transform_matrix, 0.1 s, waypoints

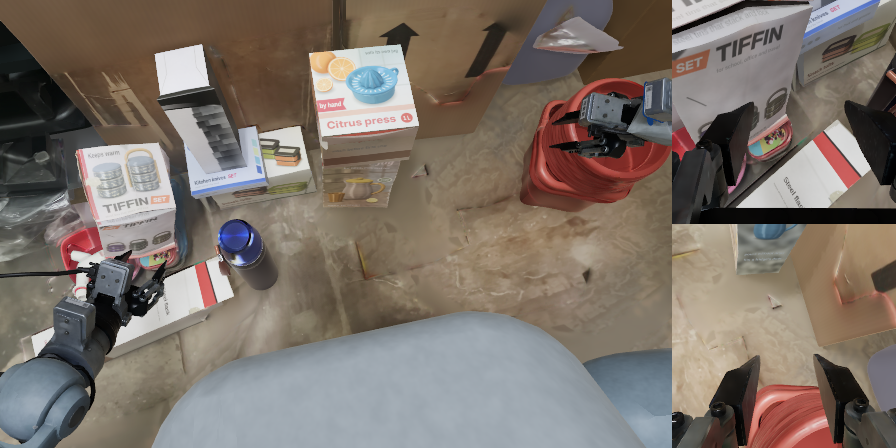R 393 -419 386, 36 37 -86, 91 -33 24, 36. L 349 272 307, 69 -27 -67, -45 -89 -10, 59. Camera 95 7 1180, 27 -6 -96, -21 -98 0
right matrix: 0.196 0.914 0.355 0.393 0.870 -0.329 0.368 -0.419 0.453 0.237 -0.860 0.386; gripper: 0.036
left matrix: 0.570 -0.451 0.687 0.349 -0.374 -0.887 -0.272 0.272 0.732 -0.102 -0.674 0.307; gripper: 0.059

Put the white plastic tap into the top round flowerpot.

right matrix: 0.264 0.886 0.382 0.368 0.870 -0.389 0.302 -0.454 0.416 0.252 -0.874 0.380
left matrix: 0.647 -0.275 0.711 0.333 -0.238 -0.959 -0.155 0.330 0.724 -0.069 -0.686 0.267; gripper: 0.060
